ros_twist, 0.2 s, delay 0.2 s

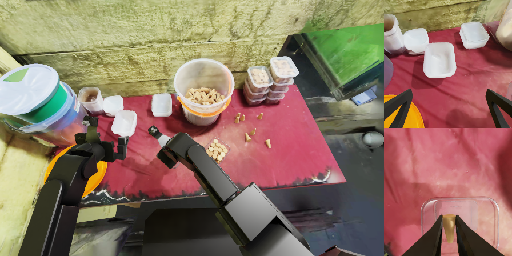R 446 106 54, 23 29 -93, 77 -63 -1, 17. L 471 287 145, 78 -11 -61, -14 -99 -1, 98. Base. Camera 218 24 654, 49 0 -87, -1 -100 0

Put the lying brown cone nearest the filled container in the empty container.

right_twist: {linear: {x: 0.004, y: 0.001, z: 0.002}, angular: {x: 0.00, y: 0.00, z: 0.00}}
right_gripper: {position: 0.011}
left_twist: {linear: {x: 0.000, y: 0.000, z: 0.000}, angular: {x: 0.00, y: 0.00, z: 0.00}}
left_gripper: {position: 0.100}
cmd_vel: {linear: {x: 0.000, y: 0.000}, angular: {z: 0.00}}
